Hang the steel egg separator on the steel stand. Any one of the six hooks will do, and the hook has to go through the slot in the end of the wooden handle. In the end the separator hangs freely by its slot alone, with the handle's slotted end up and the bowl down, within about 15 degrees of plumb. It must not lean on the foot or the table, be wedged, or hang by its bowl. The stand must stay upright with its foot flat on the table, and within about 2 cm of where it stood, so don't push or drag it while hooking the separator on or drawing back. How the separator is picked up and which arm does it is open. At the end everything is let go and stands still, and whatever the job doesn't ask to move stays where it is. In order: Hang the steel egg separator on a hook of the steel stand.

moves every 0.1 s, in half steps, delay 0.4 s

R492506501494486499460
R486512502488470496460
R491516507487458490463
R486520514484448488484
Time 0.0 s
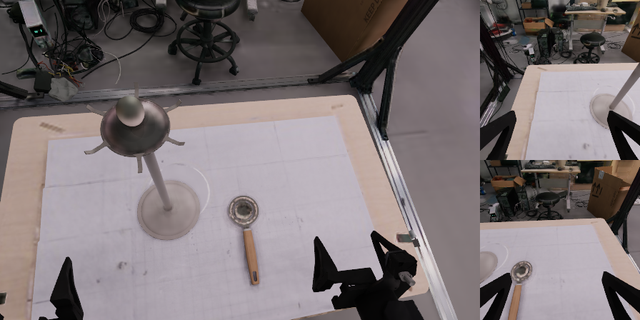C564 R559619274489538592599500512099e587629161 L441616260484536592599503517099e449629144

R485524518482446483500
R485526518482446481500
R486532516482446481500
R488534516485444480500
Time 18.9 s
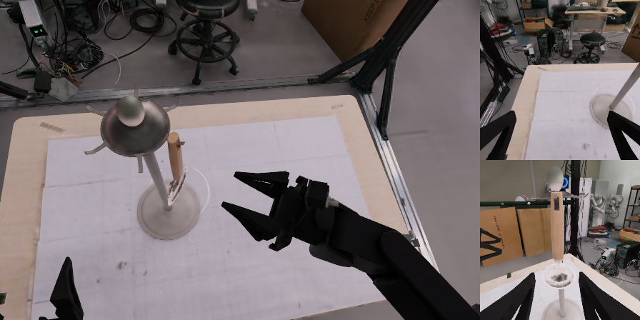C564 R509602286406495535535503594047e611596219 L441616260484536592599503517099e449629144

hold
hold
hold
hold
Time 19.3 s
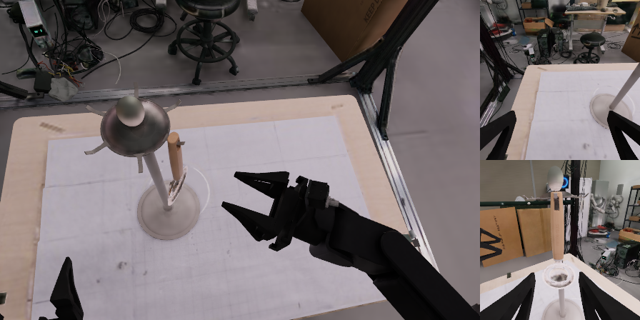C564 R509602286406495535535503594047e611596219 L441616260484536592599503517099e449629144

done
